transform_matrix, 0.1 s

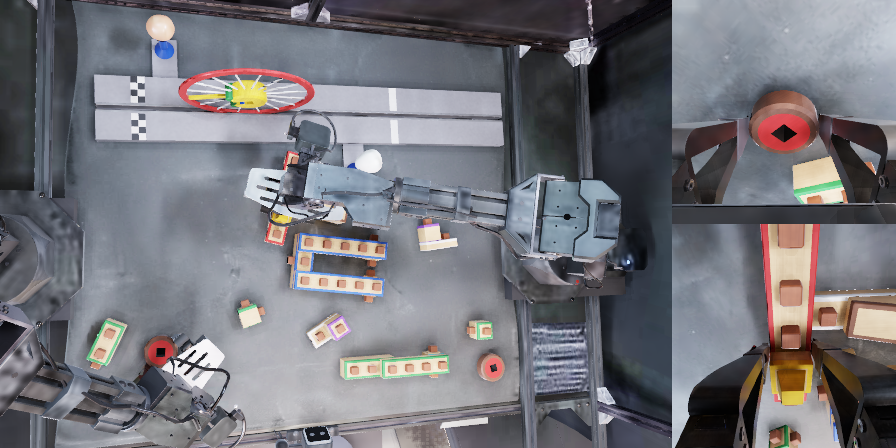R 80 59 47, -1 0 -100, -25 -97 0, 31. L -156 250 19, 18 17 -97, -68 74 0, 51. Camera -4 197 870, 7 -27 -96, -2 -96 27
right matrix: 0.969 -0.247 -0.007 0.080 -0.247 -0.969 -0.001 0.059 -0.007 0.003 -1.000 0.047; gripper: 0.031
left matrix: -0.714 -0.676 0.183 -0.156 -0.655 0.737 0.168 0.250 -0.248 0.000 -0.969 0.019; gripper: 0.051

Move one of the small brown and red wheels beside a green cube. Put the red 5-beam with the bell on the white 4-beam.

right matrix: 0.970 -0.244 -0.008 0.079 -0.244 -0.970 -0.007 0.059 -0.007 0.008 -1.000 0.045; gripper: 0.000
left matrix: -0.707 -0.682 0.189 -0.154 -0.658 0.732 0.177 0.252 -0.259 0.000 -0.966 0.016; gripper: 0.010
